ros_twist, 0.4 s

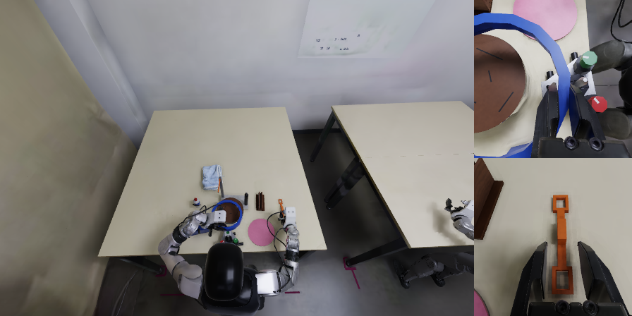R 351 -290 29, 87 4 -49, 3 -100 -1, 30. L 236 33 135, -4 -68 -73, -100 6 0, 12. Camera -65 -41 1072, 62 1 -79, 0 -100 -2

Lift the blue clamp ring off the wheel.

right_twist: {linear: {x: 0.000, y: 0.000, z: 0.000}, angular: {x: 0.00, y: 0.00, z: 0.00}}
right_gripper: {position: 0.030}
left_twist: {linear: {x: -0.017, y: 0.005, z: 0.003}, angular: {x: 0.00, y: 0.00, z: 0.00}}
left_gripper: {position: 0.000}
